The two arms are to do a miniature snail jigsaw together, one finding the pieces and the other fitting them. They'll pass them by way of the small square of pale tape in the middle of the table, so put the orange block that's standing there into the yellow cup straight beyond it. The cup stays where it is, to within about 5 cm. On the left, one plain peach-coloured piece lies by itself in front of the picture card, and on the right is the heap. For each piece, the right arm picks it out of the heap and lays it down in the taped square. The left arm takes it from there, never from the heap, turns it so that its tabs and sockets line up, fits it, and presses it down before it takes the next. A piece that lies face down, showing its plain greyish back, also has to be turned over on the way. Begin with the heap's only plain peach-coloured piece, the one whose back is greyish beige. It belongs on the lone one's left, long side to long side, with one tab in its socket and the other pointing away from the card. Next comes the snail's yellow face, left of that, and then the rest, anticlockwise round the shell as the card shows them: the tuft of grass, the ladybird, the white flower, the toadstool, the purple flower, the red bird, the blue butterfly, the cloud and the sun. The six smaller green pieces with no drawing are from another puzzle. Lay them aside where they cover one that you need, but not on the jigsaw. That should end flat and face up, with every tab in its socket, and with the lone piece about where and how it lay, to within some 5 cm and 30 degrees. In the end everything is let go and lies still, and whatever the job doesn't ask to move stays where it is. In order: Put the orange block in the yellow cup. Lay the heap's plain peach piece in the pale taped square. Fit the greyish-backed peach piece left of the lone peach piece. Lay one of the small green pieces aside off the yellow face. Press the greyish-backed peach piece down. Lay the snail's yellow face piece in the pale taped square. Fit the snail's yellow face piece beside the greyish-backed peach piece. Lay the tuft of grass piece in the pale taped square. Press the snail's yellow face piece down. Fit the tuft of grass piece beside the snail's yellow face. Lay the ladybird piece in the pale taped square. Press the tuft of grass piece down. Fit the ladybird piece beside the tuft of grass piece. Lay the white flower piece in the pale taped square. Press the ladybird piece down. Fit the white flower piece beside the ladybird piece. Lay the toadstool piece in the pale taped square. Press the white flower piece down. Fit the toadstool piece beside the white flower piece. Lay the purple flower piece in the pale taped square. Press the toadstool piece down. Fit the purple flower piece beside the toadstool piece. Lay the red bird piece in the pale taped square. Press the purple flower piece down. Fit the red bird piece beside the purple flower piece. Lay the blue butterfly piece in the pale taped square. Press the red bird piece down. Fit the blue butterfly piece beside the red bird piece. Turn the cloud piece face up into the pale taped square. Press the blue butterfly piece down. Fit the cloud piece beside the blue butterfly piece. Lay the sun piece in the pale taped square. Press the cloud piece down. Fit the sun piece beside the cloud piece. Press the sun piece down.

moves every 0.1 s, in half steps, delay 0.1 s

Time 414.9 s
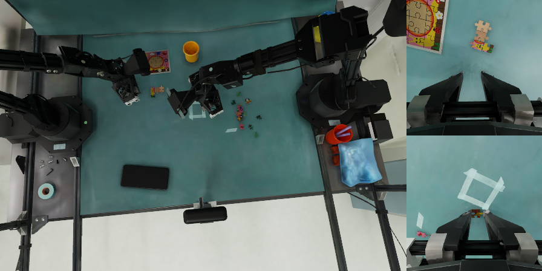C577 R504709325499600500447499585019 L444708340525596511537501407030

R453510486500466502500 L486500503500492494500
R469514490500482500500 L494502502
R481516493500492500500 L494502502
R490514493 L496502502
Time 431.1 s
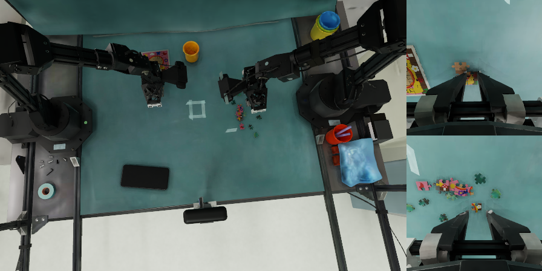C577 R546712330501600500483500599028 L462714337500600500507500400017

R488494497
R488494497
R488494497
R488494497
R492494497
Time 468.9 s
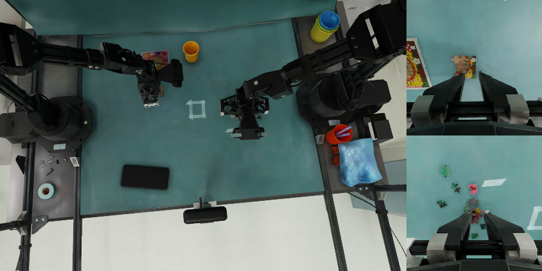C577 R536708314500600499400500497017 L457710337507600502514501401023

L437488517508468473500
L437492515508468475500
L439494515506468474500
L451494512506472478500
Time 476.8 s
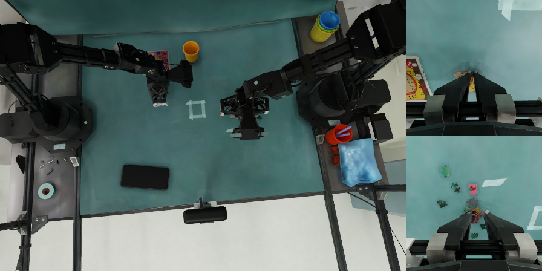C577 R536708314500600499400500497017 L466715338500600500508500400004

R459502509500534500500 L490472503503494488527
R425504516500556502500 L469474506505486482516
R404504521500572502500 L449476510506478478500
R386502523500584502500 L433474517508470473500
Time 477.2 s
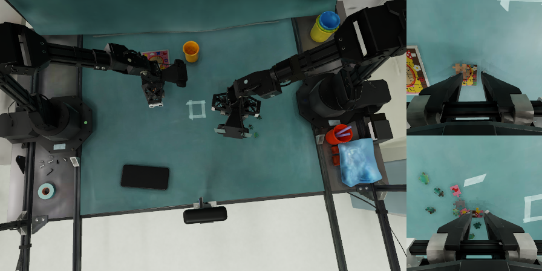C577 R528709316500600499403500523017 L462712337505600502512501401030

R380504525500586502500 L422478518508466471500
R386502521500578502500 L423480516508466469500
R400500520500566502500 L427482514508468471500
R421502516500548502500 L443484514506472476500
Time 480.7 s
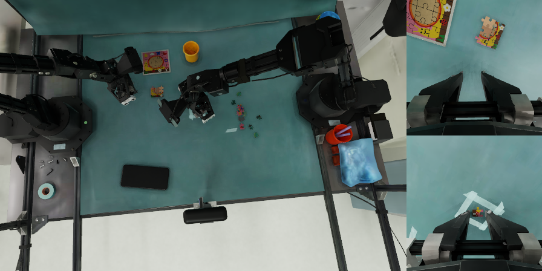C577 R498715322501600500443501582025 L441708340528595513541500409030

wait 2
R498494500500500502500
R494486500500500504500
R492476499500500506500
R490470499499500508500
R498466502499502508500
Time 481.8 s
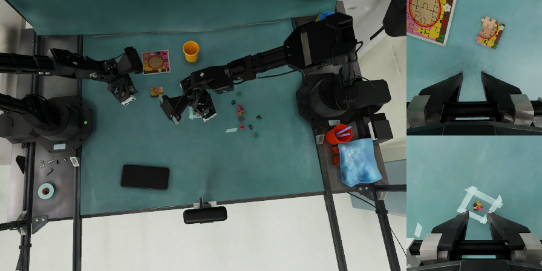C577 R503711322498600500449499586032 L441708340528595513541500409030

R620492501498532500500 L543476487496500506500
R631494498498534500500 L578472476491502509500
R635496496498534498500 L603478466489504511500
R637498498498534498500 L615482461489502513500
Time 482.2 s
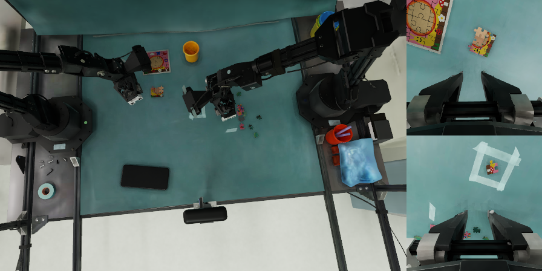C577 R520709323497600500466499594033 L449705338524597509543498410030

R641502499500534496500 L619486461489498515500
R641504499500534496500 L619490461491496515500
R641506499500532494500 L621490459493492515500
R628508500498528494500 L621492459495490516500
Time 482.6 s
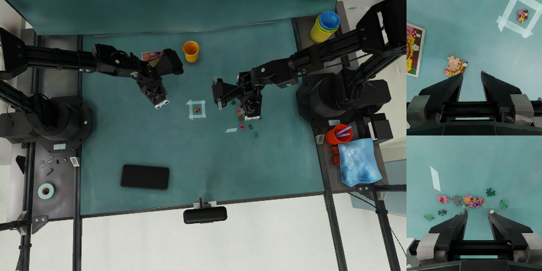C577 R542708323497600500489500599033 L468704332514599503546496411030

R618508499500524494500 L619496459495490516500
R592508499500518496500 L611500460497490514500
R572510499500512494500 L605500464499490512500
R546512501500506494500 L583504470499492508500
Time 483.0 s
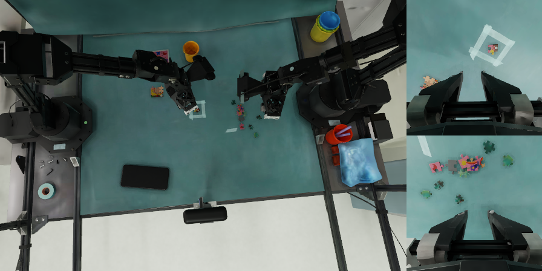C577 R559707323497600499504501600033 L488705326503600500554498416030

R530514500500502494500 L564506475500496504500
R520514500500500494500 L541518485
R518514499501500492500 L525528490
R518512499501500492500 L517514491
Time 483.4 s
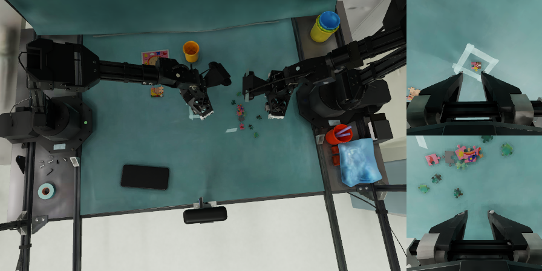C577 R561707323497600499507501600033 L496710323499600499556500417030

R518512499500498494500 L515498493
R516512499 L515486491
R508508501 L513486493
R504504500 L513484491
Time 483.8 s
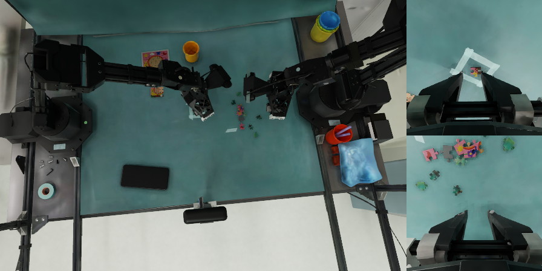C577 R563708323499600500506500600033 L497713323498600499556500417030

L513484491
L511486493
L506488496
L504490498
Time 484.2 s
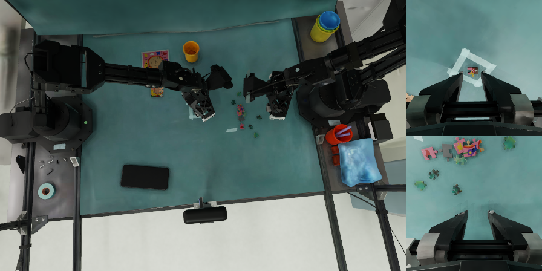C577 R563708323499600500506500600033 L498712322499600499556500417030

L502490500
L502492500
L502492500
L502492500
L502494500
L502494500
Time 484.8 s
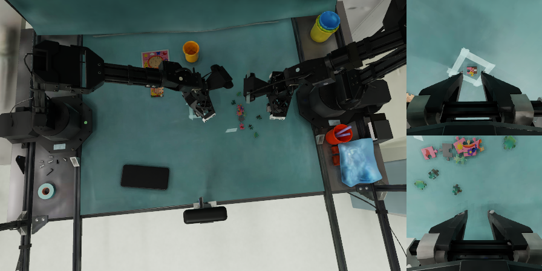C577 R564708323500600500506500600033 L498712322500600499556500417030

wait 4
L502508500
L502516502500498496500
L504516502
L496518502500498500500
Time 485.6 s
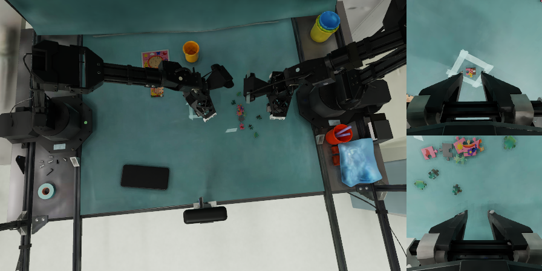C577 R564708323500600500506500600033 L499711322502600500556498417030

L490520501
L490520501500500506500
L488522503500500506500
L486526501499500508500
L488526501499500508500
L486530501499500508500
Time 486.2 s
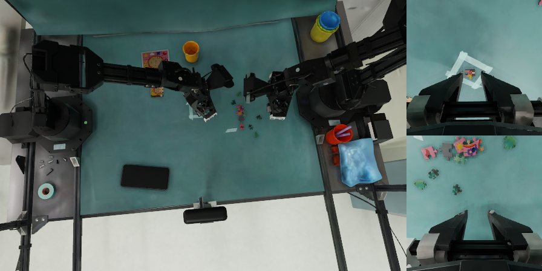C577 R564708323500600500506500600033 L500712322503600500557498418030

L488530501499500508500
L488530501500500506500
L488526501500500506500
L490526501500500506500
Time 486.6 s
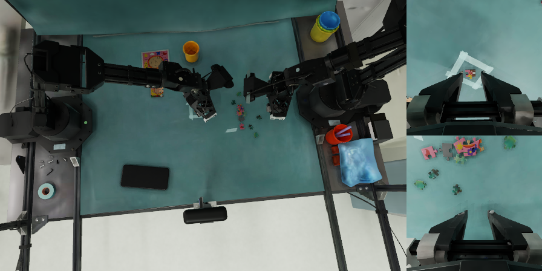C577 R564708323500600500506500600033 L500712322503600500557498418030

L486528499499500508500
L488526499499500508500
L488522499500500506500
L492512499
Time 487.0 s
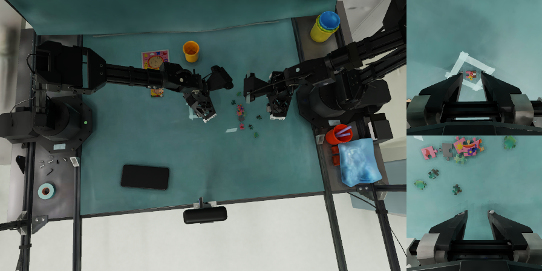C577 R564708323500600500506500600033 L499715322500600500556500417030

L496506502
L498504502
hold
hold
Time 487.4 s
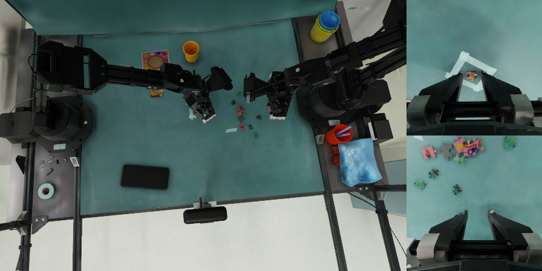C577 R564708323500600500506500600033 L498715322500600500556500417030

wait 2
L498502500500500500483
L500502500500500500483
L498504502500500502490
hold
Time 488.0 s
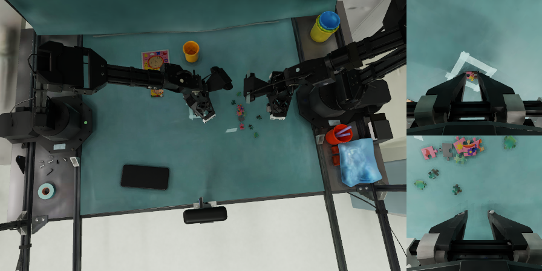C577 R564708323500600500506500600033 L498715322500600500556500417018

L498504502
hold
L500496500500500498506
L506486502
L506478500500500496500
L510468501501500492500
L504464504501502492500
L495460508500504494500
L481458519501518492500
L462464527500530494500
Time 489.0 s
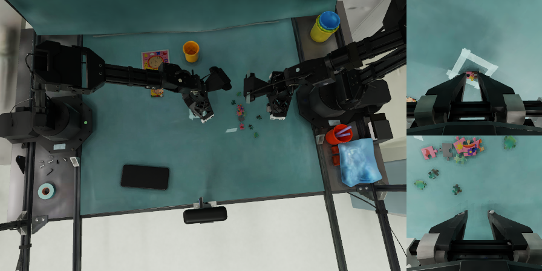C577 R564708323500600500506500600033 L496714322499600500554500416018

L449468540500536494500
L442470546500538494500
L438472547500538494500
L438474545500540496500
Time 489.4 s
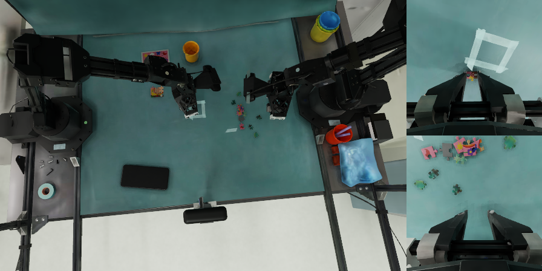C577 R564708323500600500506500600033 L486713327499600500532500405018

L437476543500540496500
L434482545500540496500
L445490538500524494500
L458496531502508494500
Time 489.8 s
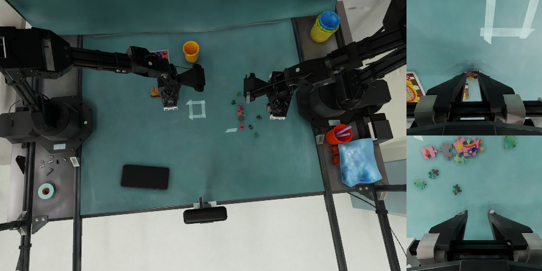C577 R564708323500600500506500600033 L472713335497600499505499400018

L476502520
L495502512
L503496508
L504494506
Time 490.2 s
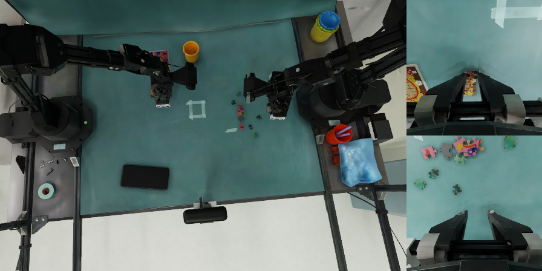C577 R564708323500600500506500600033 L469715337498600500505500400018

L504492506
L504492506
L503492508
L504492506
L504492506
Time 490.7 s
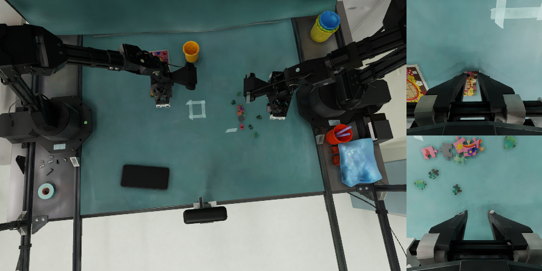C577 R564708323500600500506500600033 L469715337499600500504500400018

L502494504
L504494502
L502494500
L502496500
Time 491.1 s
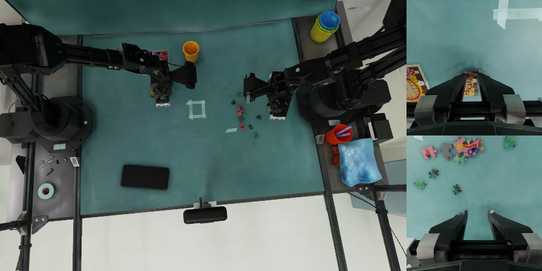C577 R564708323500600500506500600033 L469714338500600500505500400018

hold
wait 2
R480500498 L502500500498494500500
R460502497 L500502504498488500500
R424502494 L502502504500490500500
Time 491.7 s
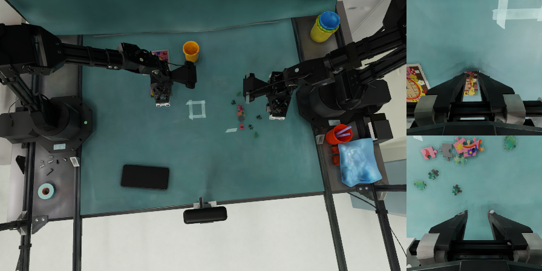C577 R563709323500600500506500600033 L469714338500600500506500400018

R398502492 L504500502500494500500
R394502490
R400502490
R422502492 L504502500
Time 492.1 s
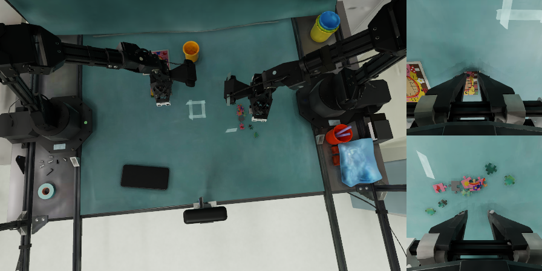C577 R546710321501600500506500600033 L469714338500600500509500400018

R440502493 L504502500
R462506495
R474508496
R486506497
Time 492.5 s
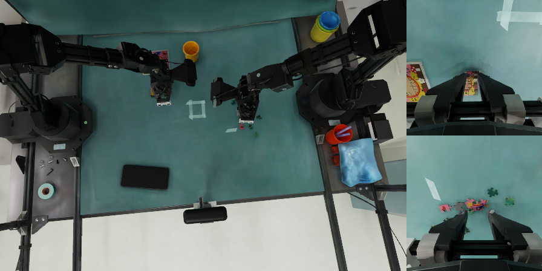C577 R539711321501600500506500600033 L469714338500600500509500400018

R488500497
R486494497
R488496497 L500504500
R492496497
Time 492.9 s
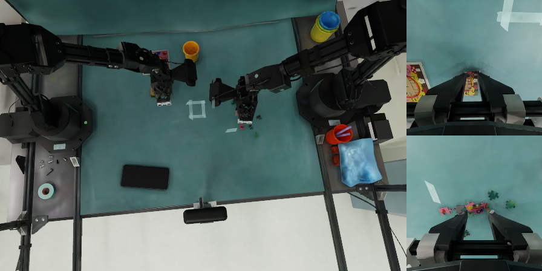C577 R538712321501600500506500600033 L469714338500600500509500400018

R496498498
hold
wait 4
R502506500500492500500 L498500498500500500514
R506512500500482500500 L500500500500500500505
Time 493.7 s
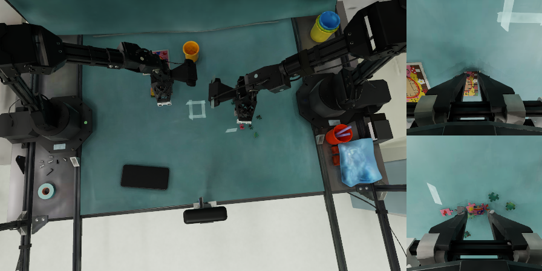C577 R537712321500600500505500600033 L469714338500600500509500400020

R508518499500484498500
R512522499500492498500
R514518499
R516514501
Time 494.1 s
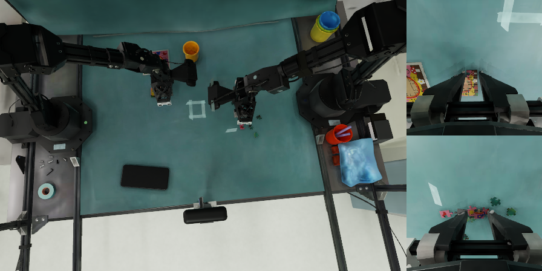C577 R537713320498600500498500600033 L469714338500600500509500400023

R514510501
R516508501
R516508501
R514508501
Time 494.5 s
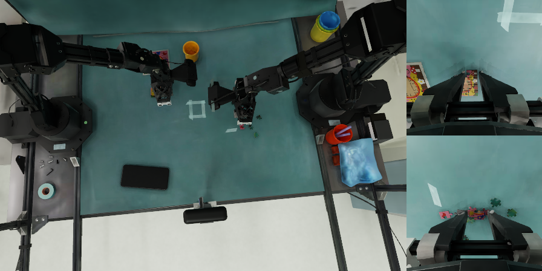C577 R537714320498600500498500600033 L469714338500600500510500400023

R512506501
R506504500
hold
hold
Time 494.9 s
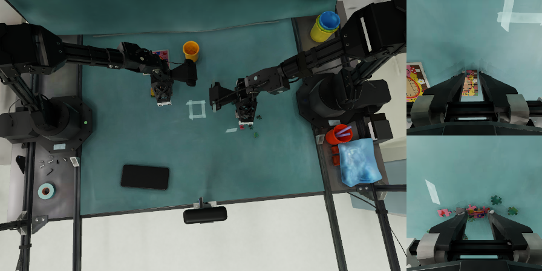C577 R538715320499600500498500600033 L469714338500600500510500400023

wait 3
R500500500500500500486
R500500500500500500486
R500500500500500500492
R498498500
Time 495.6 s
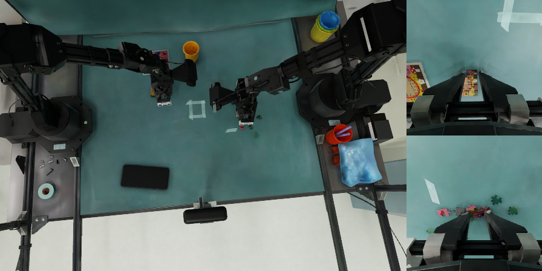C577 R538715320500600500498500600023 L469714338500600500510500400023

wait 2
R500492500500500500507 L500490500
R500486500 L498482502
R498474500 L482474503502496494500
R494462500 L465468505503490490500
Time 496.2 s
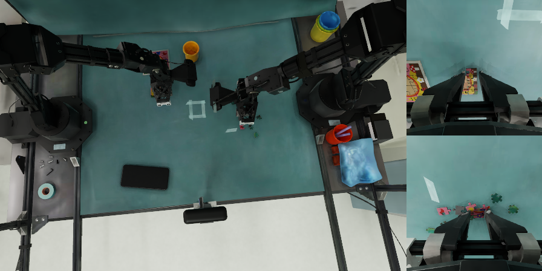C577 R539714321501600500498500600023 L468713338499600500510500400023

R492460499 L441474510505482482500
R488460499 L429482515508474477500
R486470499 L423488514508470473500
R486480499 L423492512508472473500
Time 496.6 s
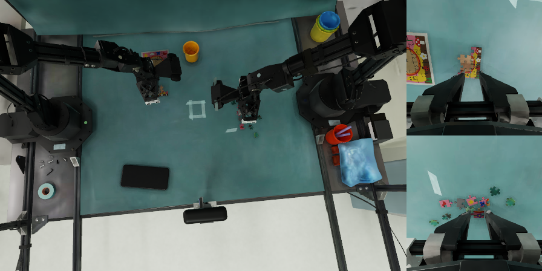C577 R540710321502600500498500600023 L459709339509599504521502402023

R484486499 L427496510508472475500
R486486499 L431496511508472475500
R484486501 L445498508506478480500
R484486499 L455500507503482484500
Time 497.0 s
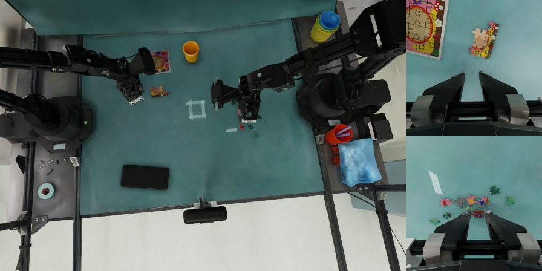C577 R540709321502600500498500600023 L446708340524596511537501407023

R488490499 L474504504501490492500
R494494500 L488504503
L492506499
L496504502
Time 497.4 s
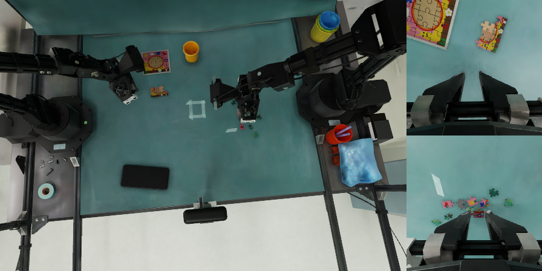C577 R539708320500600500498500600023 L443707341528595513542500409023

L494506502
L498504502
L496506502
L496504500
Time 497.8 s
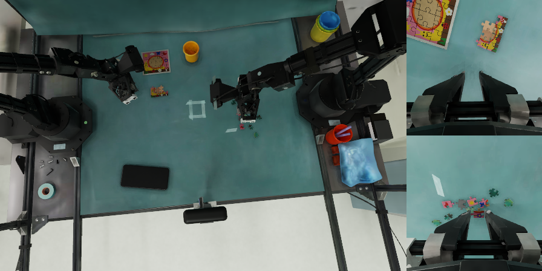C577 R539708320500600500498500600023 L442707341529595513542500409023

L498504500
hold
hold
hold
hold
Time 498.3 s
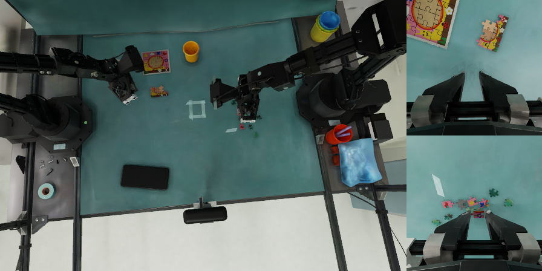C577 R539708320500600500498500600023 L442708341528595513542500409023

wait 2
L500490500
L502482500
L524476498500508504484
L548472500499514508484
L571480495497524516492
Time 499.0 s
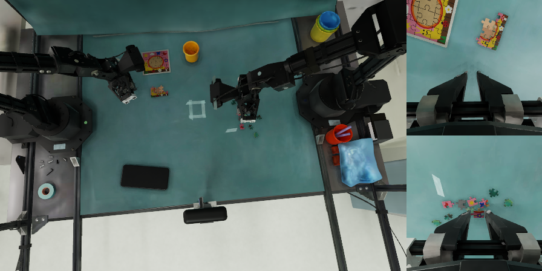C577 R539708320500600500498500600023 L443706341526596512541500409010

L577488490494530522500
L583494492494532526500
L583496492494532528500
L583500492494530526500
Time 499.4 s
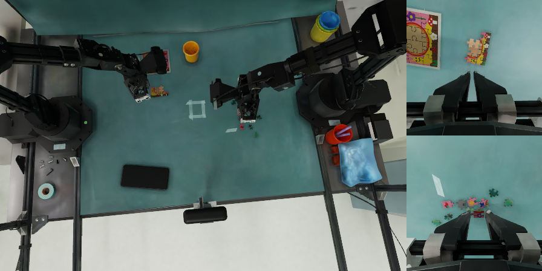C577 R539708320500600500498500600023 L455706340513599504525501403004

L583502490492530523500
L569508493497520514500
L553514494500512504500
L533514494500506498500
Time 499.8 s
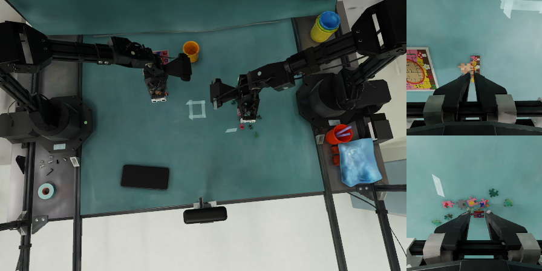C577 R539708320500600500498500600023 L467710339499600499511499401004

L522510498
L516500497
L514492497
L514488497
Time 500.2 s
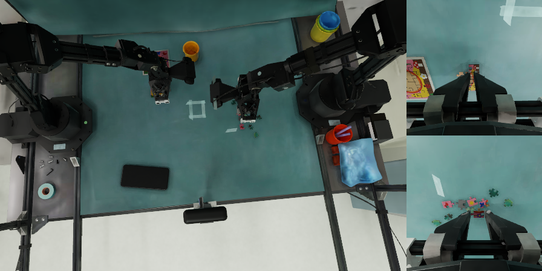C577 R539708320500600500498500600023 L468712339498600499510499400004

L512488497
L514486499
L510488497
L508492497
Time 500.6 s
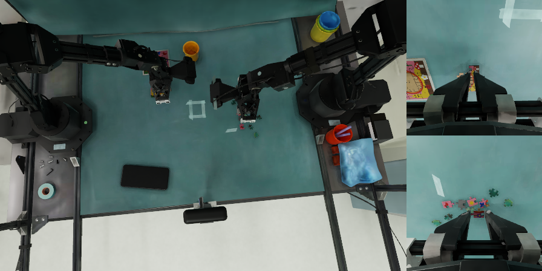C577 R539708320500600500498500600023 L468712339499600499509499400004

L504492498
L504492500
L500496500
L502496502
L504494500
hold
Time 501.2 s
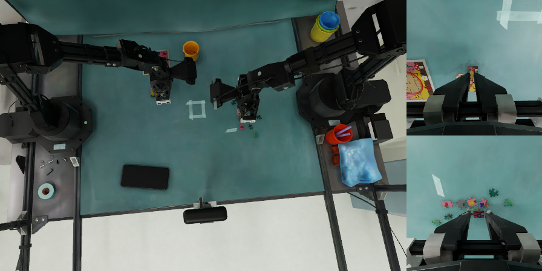C577 R539708320500600500497500600023 L469711339500600499509499400004

hold
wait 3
L500508502
L502516500
L500520502
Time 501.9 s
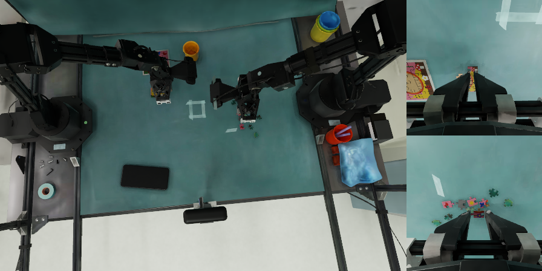C577 R539708320500600500497500600023 L470711339501600500509500400004

L498524500
L494524500
L494520500
L492518499
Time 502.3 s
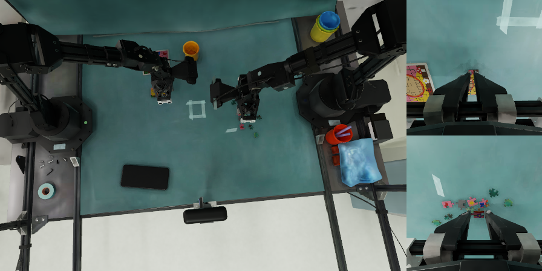C577 R539708320500600500497500600023 L471712339502600500509500400004

L492516499
L492516497
L492516499
L492520499500500506500
L488524497499500508500
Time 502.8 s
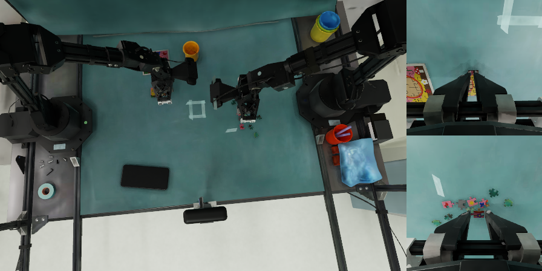C577 R539708320500600500497500600023 L470713339501600500509500400004

L492514497
L494506498
L496506498
L494506498
L496506498
L496506498
L496506498
